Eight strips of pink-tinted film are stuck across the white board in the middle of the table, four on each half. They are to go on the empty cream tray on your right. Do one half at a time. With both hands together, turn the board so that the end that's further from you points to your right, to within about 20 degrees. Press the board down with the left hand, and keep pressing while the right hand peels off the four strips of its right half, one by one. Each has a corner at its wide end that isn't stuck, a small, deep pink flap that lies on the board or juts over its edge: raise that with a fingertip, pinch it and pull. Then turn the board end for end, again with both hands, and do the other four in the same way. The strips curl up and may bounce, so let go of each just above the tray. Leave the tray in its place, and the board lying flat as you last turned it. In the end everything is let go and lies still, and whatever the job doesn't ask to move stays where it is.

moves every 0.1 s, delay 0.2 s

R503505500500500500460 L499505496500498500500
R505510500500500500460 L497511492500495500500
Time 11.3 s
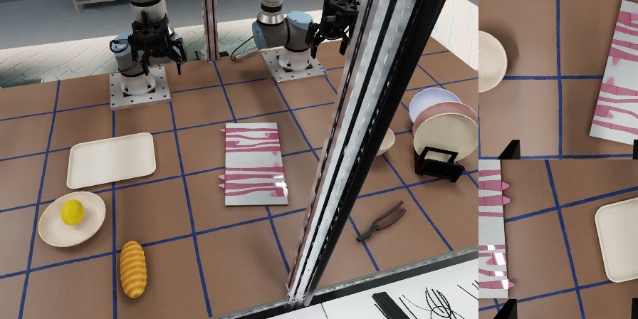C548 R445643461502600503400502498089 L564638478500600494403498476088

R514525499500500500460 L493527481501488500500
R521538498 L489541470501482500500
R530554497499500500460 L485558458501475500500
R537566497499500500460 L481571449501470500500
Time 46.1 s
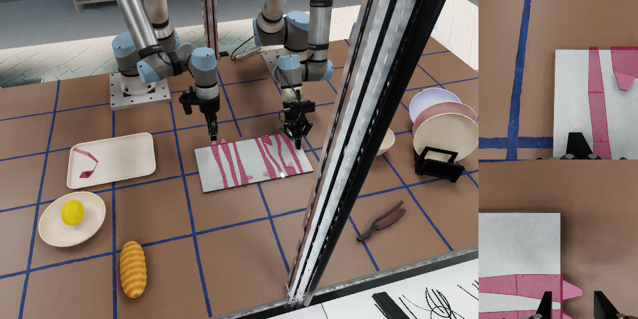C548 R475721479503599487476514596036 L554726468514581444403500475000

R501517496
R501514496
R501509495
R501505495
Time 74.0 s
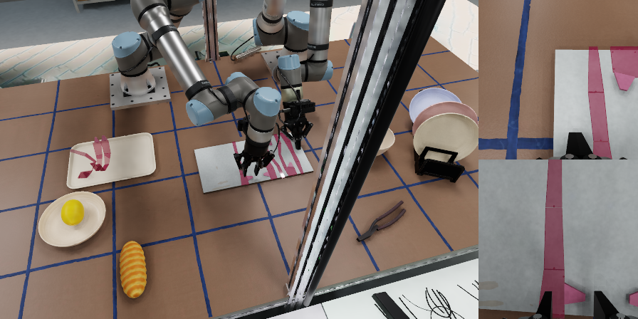C548 R508725436486599497596514524036 L554726468514581444403500475000

R494505498 L500502501
R494502498 L501502501
R494501498 L501502502
R495498498 L501502502
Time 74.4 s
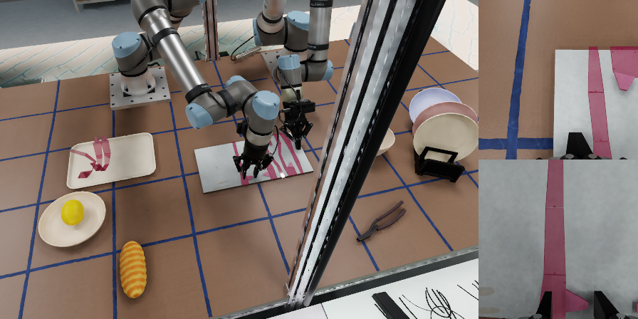C548 R507727436486599497596514524036 L554726468514581444403500475000

R495496498 L500502502
R495494498 L500502502
R495492498 L500502501
R494491498 L500502501
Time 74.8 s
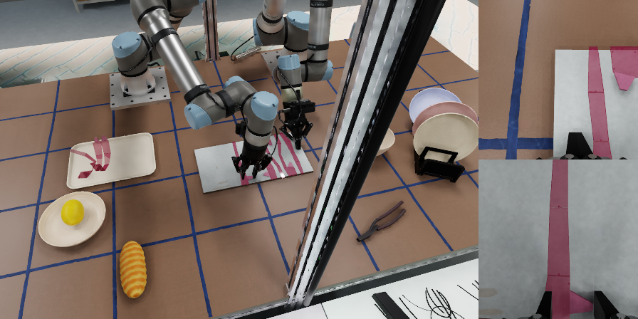C548 R506727436486599497596514524036 L554726468514581444403500475000

R493490497 L500502501
R492491497 L501502501
R491492497 L501502502
R491493497 L501502502
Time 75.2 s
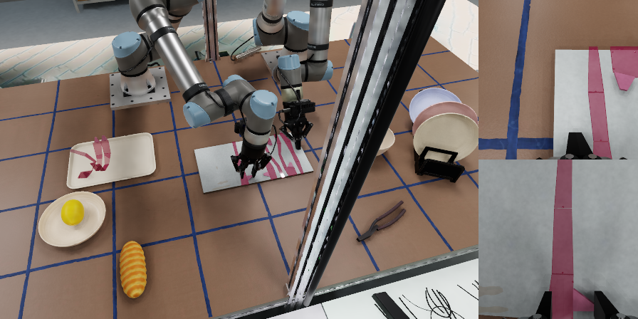C548 R505726436486599497596514524036 L554726468514581444403500475000

R492494497 L500502501
R497496498 L500502501
R502499499 L500502501
R506501501 L500502502
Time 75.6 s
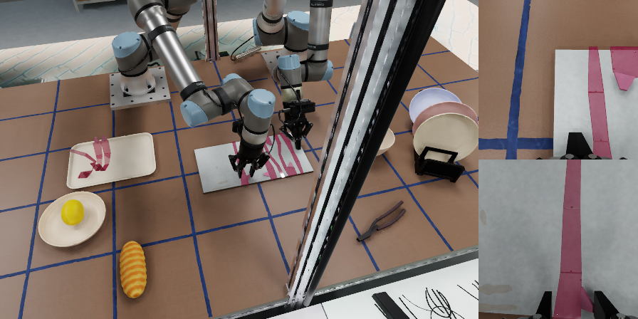C548 R503725435486599497596514524036 L554726468514581444403500475000

R510504501 L501502502
R509504502 L501502502
R507503501 L501502501
R504502501 L500502501
